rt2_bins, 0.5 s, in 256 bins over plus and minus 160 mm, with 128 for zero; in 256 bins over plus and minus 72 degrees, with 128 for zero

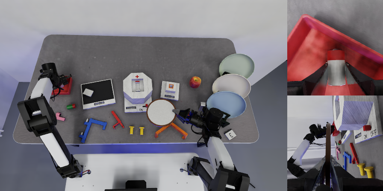R 263 -191 160, 47 87 -14, -6 -12 -99, 6. L 491 464 25, 39 23 -89, 51 -86 0, 24. Camera -1 -6 942, 41 -4 -91, -2 -100 3

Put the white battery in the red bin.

0 128 128 128 128 128 128 255 123 125 136 128 128 128 150
